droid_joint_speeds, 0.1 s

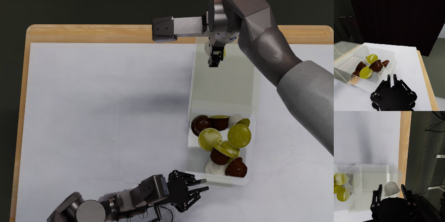R joints 71 11 -91 -43 3 29 59, 577 -97 141, 17 5 -98, 99 -1 17, 62. L joints 1 25 49 -78 -7 -18 -27, 275 -75 74, 26 -93 -26, -96 -27 0, 9. Camera 98 4 1235, 29 0 -96, 0 -100 0

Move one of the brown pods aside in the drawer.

[0.12, 0.21, 0.00, -0.44, 0.01, 0.24, 0.12, 0.12, 0.00, 0.00, 0.00, 0.00, 0.00, 0.00, 0.00, 1.00]
